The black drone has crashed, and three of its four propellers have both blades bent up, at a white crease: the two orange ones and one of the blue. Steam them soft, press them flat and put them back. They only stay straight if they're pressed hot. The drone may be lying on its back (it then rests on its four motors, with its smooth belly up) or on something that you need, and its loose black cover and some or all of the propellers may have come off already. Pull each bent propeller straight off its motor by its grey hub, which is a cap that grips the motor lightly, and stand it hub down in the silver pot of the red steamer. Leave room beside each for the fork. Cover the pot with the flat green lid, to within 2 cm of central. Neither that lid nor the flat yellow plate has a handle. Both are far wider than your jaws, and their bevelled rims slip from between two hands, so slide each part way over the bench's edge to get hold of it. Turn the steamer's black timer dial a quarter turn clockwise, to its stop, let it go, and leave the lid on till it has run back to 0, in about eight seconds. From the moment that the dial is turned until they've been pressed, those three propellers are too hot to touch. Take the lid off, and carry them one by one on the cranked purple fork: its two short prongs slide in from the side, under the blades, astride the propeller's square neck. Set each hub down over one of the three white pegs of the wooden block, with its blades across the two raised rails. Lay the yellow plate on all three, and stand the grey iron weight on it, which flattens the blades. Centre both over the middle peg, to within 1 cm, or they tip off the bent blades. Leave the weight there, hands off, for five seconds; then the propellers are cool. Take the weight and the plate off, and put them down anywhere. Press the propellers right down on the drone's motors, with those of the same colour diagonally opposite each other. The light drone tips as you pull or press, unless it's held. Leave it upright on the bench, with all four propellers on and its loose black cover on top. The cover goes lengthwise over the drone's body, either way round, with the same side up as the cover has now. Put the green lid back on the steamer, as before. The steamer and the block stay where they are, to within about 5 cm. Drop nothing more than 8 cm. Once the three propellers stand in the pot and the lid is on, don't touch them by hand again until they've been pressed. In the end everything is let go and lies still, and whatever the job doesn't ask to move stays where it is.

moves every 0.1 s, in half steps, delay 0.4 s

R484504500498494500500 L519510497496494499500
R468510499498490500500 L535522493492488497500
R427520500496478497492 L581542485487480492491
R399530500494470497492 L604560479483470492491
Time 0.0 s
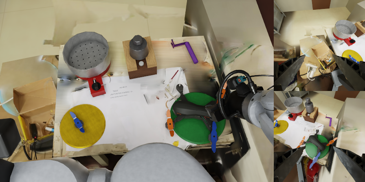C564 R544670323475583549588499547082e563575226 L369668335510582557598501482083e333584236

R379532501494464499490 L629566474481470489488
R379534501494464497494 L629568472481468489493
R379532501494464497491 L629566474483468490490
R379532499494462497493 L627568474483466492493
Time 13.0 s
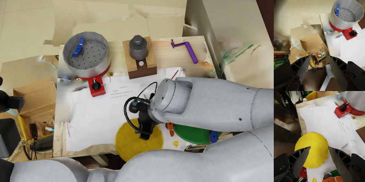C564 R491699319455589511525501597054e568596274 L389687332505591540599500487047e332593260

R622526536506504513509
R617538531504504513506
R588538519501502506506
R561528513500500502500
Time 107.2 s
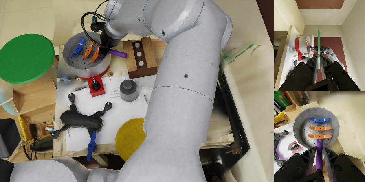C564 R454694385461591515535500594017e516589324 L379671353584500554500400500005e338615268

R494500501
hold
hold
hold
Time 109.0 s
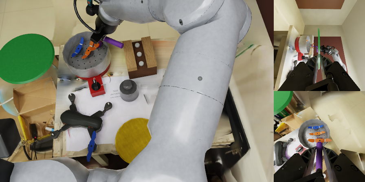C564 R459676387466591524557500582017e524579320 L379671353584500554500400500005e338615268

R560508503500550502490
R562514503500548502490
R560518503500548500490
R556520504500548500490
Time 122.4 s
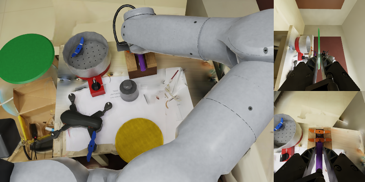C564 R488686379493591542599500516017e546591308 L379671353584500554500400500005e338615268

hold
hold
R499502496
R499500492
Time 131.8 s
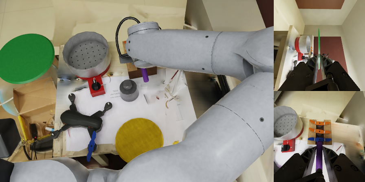C564 R490687369492591542598500518017e553592302 L379671353584500554500400500005e338615268

hold
R501500496 L502490500
R501500492 L504480501
R505500482 L531492512500494500495
R507500477 L555512524500490500495
R508498475 L581532524500488498495
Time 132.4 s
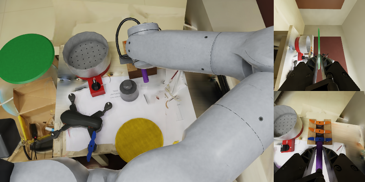C564 R490687368492591542598500518017e553592302 L379671353584500554500400500005e338615268

R507498477 L591544527500488498495
R506496485 L596548524498488498495
R503494492 L591544527498488498495
R504468501 L591544525498488498495
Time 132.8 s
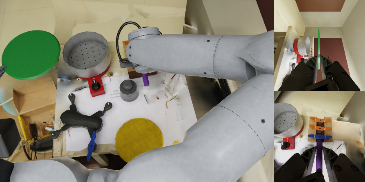C564 R490688364492591541598500519017e554592301 L387672358580501560501400499005e338615268

R506446503 L591544527500488498495
R547442525518500505490 L591544525500488498495
R589452539531500507490 L591546527500488498495
R618496535533506507490 L568534520498490498495
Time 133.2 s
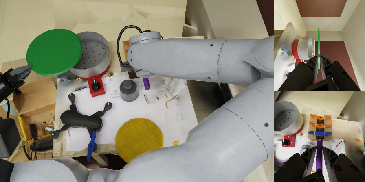C564 R491685361492591541598500519017e558592296 L407683365572501569501400500005e345624273

R616528535533506507490 L547524513498494498495e530534504
R611568526527506506490 L519510507e512520498
R606586523525504506490 L506504501
R592604517520502503490
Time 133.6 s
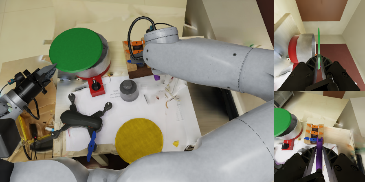C564 R503677369488581558598500521017e563592287 L421690369567500574500400500005e351631277

R583612514518502501490
R550600505510500499490
R527590498
R506558499
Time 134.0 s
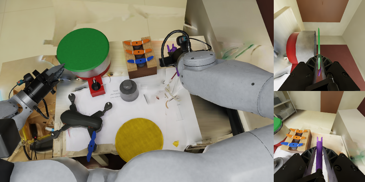C564 R523691376485566574598501519017e566597281 L423692370566500575500400500005e353634278

R500536498
R496514497500500500508
R498504498e501508496
hold
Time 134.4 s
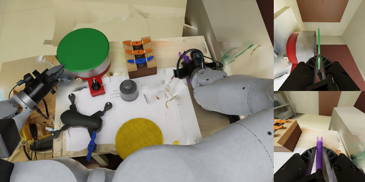C564 R530707377486562577598500518017e562602288 L423692370566500575500400500005e353634278

hold
R504500499
R502500500500502500515
R502500500500500500515
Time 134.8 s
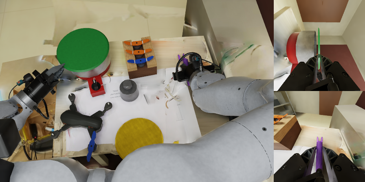C564 R529709377485562577598500519017e561604289 L423692370566500575500400500005e353634278

R500500500500500500510
hold
hold
hold
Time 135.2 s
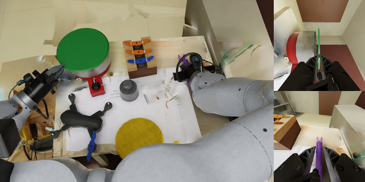C564 R530709377486562577598500518030e561604289 L423692370566500575500400500005e353634278

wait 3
R500488500
R500476500
R501464504
R501464506
R501476506
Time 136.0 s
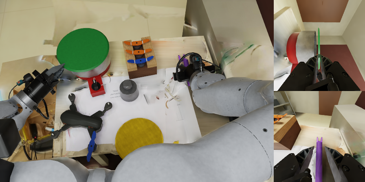C564 R530708376486563576598500519031e562603288 L423692370566500575500400500005e353634278

R501488504
R500496502
R500496502
R499496504
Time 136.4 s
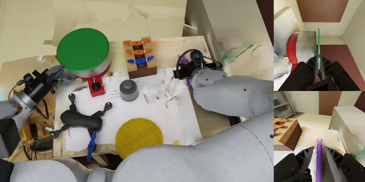C564 R530703377486563577598500518031e564602286 L423692370566500575500400500005e353634278

R499498504
hold
hold
hold
L500504500
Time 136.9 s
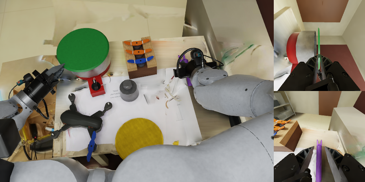C564 R530703377486562577598500518031e564601285 L423692370566500575500400500005e353634278

L500508500
L504514501
L506516499
L504514499
L504512499
L505506497500500500521
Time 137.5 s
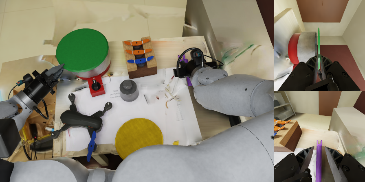C564 R530703377486562577598500518031e564601286 L423693371566500575500400500005e354635278

L505504497500502500521
L505502497500502500516
L502504498
L505502497
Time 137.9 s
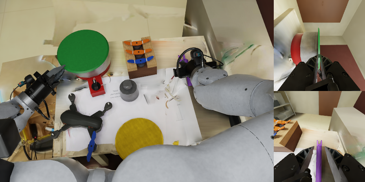C564 R530703377486562577598500518031e564601286 L423695371565500576500400500009e355636278

L505502497
L505502497
hold
hold
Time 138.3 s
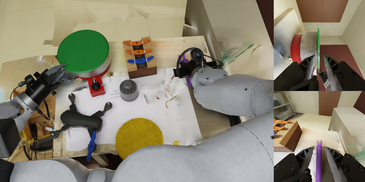C564 R530703377486562577598500518031e564601285 L423695371566500575500400499025e356636278

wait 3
R501486492 L491500491
R502472486 L482500481
R515468450505508511500 L472484472
R524470415507514519500 L470468467
R534482378505516523500 L503458476501502522500
R536484364505516523500 L538456487506506543500
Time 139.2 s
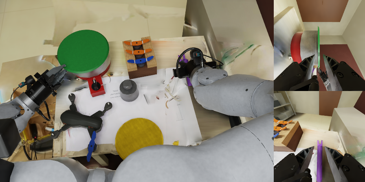C564 R529701376485562577598500519031e565600281 L422695369566500575500400499025e354635277

R538490364503518523500 L568450490510510556507
R535494372503518525500 L577462487511510566507
R532496375505516525500 L583466486511518566508
R535500372503516525500 L585474486511524564505
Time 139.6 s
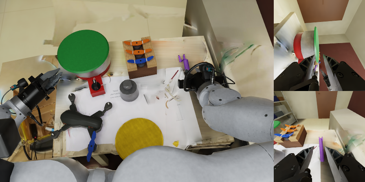C564 R533694356482555582598514512031e570597265 L423689364567510574517401499025e347628274

R535506368503516525500 L583482488509528562506
R535506368503514523500 L585488486507534562500
R531516367501512522500 L583494488507536564506e548482574
R529518371503514525500 L582496490507534564505e565484580
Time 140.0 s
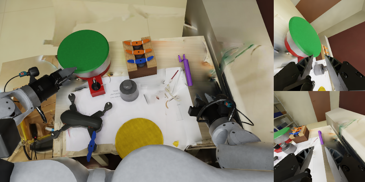C564 R538692332481548586595532503031e571593248 L438686361562539568562422488035e345618280

R501524391506514529500e477538418 L591502489504540557507
R478528412507514533500e460558383 L597510488502548555505
R438534451512520546500 L586524492500548555506
R407542473515522553500 L584528492497548552500
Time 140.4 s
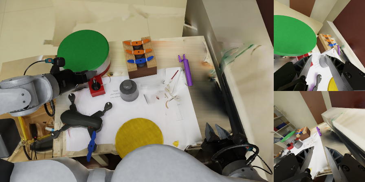C564 R543694306481541589587549496031e569594236 L453688357551565556586459469042e355613294

R389542484516518557500 L565522497499536538500
R393542487514516557500e405614428 L548512501500526526500
R395544485512514556496e397608443 L520508501500512514500
R393546483512514556500 L508500503
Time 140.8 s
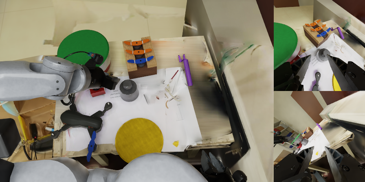C564 R531701292478530593568573492031e560607220 L470693353538584538579491440049e373609309

R387550482510512556500 L497500504
R383550483510508556500 L497500504
R409538489508504544500 L497500504
R436528495504504529500 L497500504
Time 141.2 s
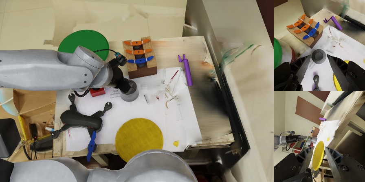C564 R510709287477513596533594495028e543628209 L477695353532588534572500431049e386606314

R470514500502502514500e459524502
R486506502e476508497
hold
hold
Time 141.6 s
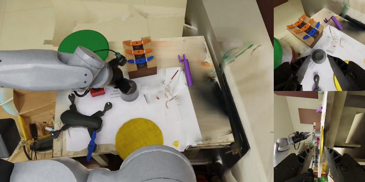C564 R493717284478501597503600500028e527642209 L476695353532588534573500431049e386606314

hold
hold
R499502510 L502506500
R497504520 L502512500
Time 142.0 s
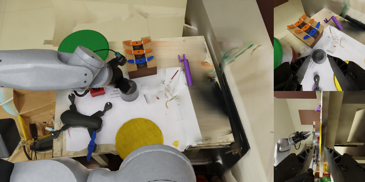C564 R491717284478500598500600500028e523644210 L476695353532588534573500431049e386607314

R494502529 L505524497
R493500533 L505532495
R494498527 L505534495
R495496521 L503532496
R498498512500500500472 L503524496
R499498506500500500472e491500495 L503518494
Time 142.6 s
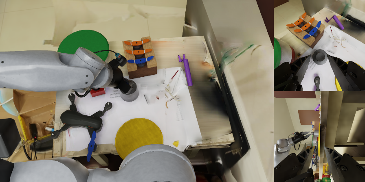C564 R490719288478500598500600500028e523645210 L476698354532588535573501432049e387608314

R502500502500500498485e491500495 L505508495498502500460
L503504494498502500460
L502500498500500500463
L500500500500500500469
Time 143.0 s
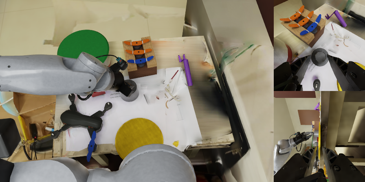C564 R489718291478500597500600500005e523646211 L476703353532588535573500432043e388610314

L500500500500500500469
L500500500500500500469
hold
hold
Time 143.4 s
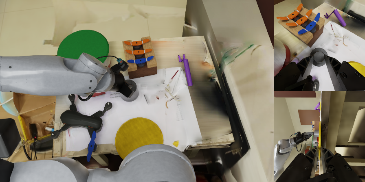C564 R489718291478500598500600500005e522646211 L477703353532588534573500431031e388611314

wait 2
L500490500
L500478500
L502450502
L509422505
R500484500 L514404514507500495490
R500468502 L508404513507500495490
R498440526 L488418510505504495490
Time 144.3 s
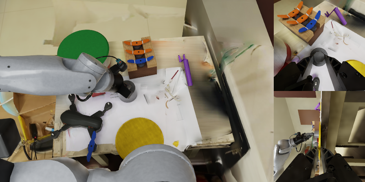C564 R489718291478500598500600500005e522645210 L474702351530590532573500432031e387609314

R499420550 L474424512503508494490
R500408571506500503496e527466484 L451434515505508497490
R499410579e522474487 L439440518507508497490
R496412584506500503496 L431446514505508497490e426474465
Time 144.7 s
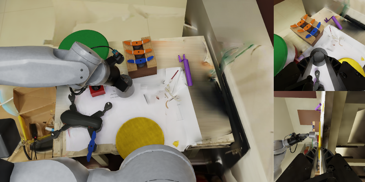C564 R490714292479503598501600498005e525642208 L473688351531590532572500431031e381602313

R495416588 L428450512503508496490e427474461
R497424592 L431448514503508494490
R498430599506500501496 L435446515505508495490
R497436607506502501496 L450458513505504497490
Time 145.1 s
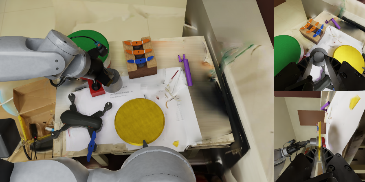C564 R490699308480502598501600498005e530637206 L460680352533590530567500426031e369596309

R496440611506500503496 L466466511504504499490
R497450609508500503496e488546545 L493474509505504497490e493470493
R495458606508500501496e481550550 L503480508e502470500
R496476613506502501496 L509482507
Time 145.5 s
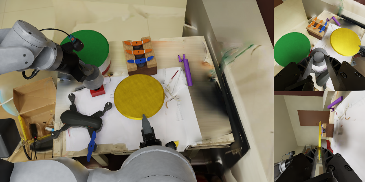C564 R491689326481503598501600497005e533639210 L446674353535589528564499423031e358591302

R497486621508500501496 L511482506
R497500619508500501496 L513482506
R494508610506500501496 L513482508
R493512576 L509486505
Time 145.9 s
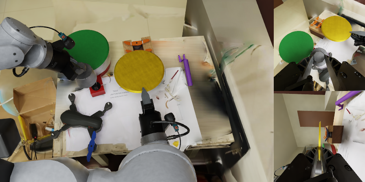C564 R491684346482503598501600497005e531648220 L443673353535589528563499422031e356588300

R491510547e472524540 L508490503e508480503
R491504521e479514517 L504494503e508482503
R495492509
R495486505 L496504499
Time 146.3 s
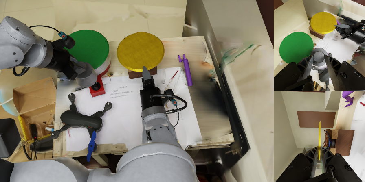C564 R492688366483502599501600498005e527656233 L444671354536589529562500422031e356587300

R493486505
R493486505
R493486503
R494490501
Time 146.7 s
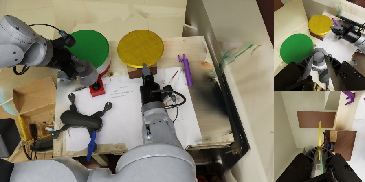C564 R492691368483502599501600498005e525658237 L445671354537588529562500422031e357585301

R496494501
R496496501
R498496502
hold
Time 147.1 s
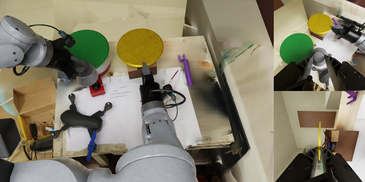C564 R491690368483501598501600500005e524658237 L445671354537588529562500422031e357585300

hold
hold
hold
R500504500
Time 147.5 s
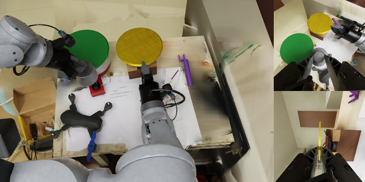C564 R491689369482500598501600500005e524659237 L445671354537588529562500422031e357585300

R500506500
R500514500
R498520500
R498520500
R500518500
R500512500
R500510500
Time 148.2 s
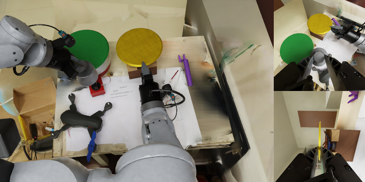C564 R491691369482500598501600500005e524659238 L445671354537588529562500422031e357585300

R500506500500500502522
R502504500500500500522
R502504500498502500516
R502508498
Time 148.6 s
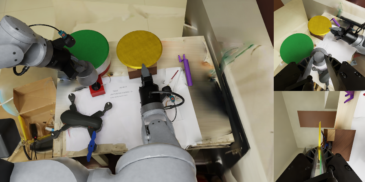C564 R490693369482500598500600500005e523659239 L445671354537588529562500422031e357585300

R502508498
R503510496
R503508496
R502506498
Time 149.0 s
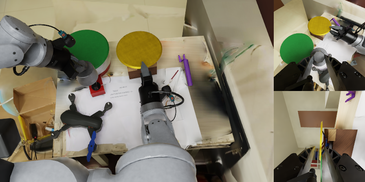C564 R490692369482499598500600501025e523660239 L445671354537588529562500422031e357585300

hold
hold
hold
hold
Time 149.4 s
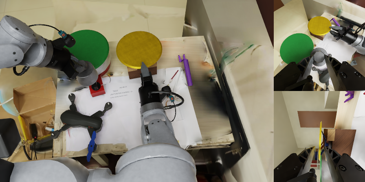C564 R490693369483500598500600500025e523660239 L445671354537588529562500422031e357585301

R502500486 L513496510
R506500475 L524494518500498500490
R507506463 L547488537502496500490
R508510459 L565486552502494500490
R504518472 L577488557
R501520490 L577492555500496500490
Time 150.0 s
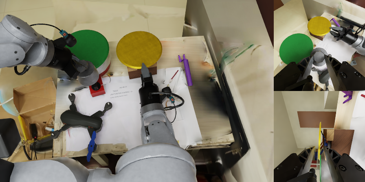C564 R491694366483500599500600500025e523659237 L447670355537588529563499422031e360585303

R500512498 L575500555
R496500501 L577502557500494500490e590504533
R496496501 L577508557500494500490e595506528
R496496501 L575512557502496500490
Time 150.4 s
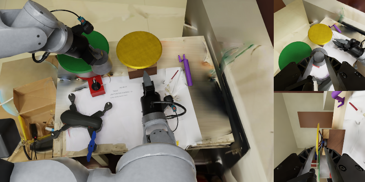C564 R492697361483501599500600499025e524658233 L460668365535589530565500424031e373585310

R496496501 L571520557502494500490
R496496501 L569528554500494502490
R496496501 L553522540
L535516527
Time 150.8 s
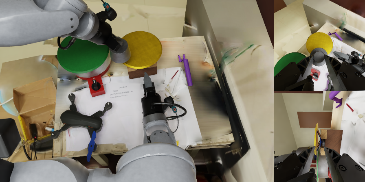C564 R492697361483501599500600499025e523658234 L476669376535588532568499426031e391588316

L510510516
L499506508
L493504503
L493504503
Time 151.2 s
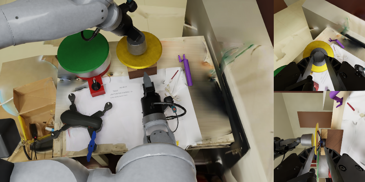C564 R492697361483500599500600500025e523658234 L487673384534588532569499428031e405592317

L495504503
L495504503
L496502501
hold
hold
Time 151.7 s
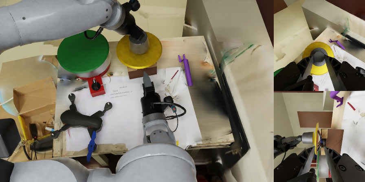C564 R492697361483500599500600500025e523658234 L488673385534588532569500428031e408593317

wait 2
L498504500
L498508498
L498516498
L498520498
L500520498
L500514500
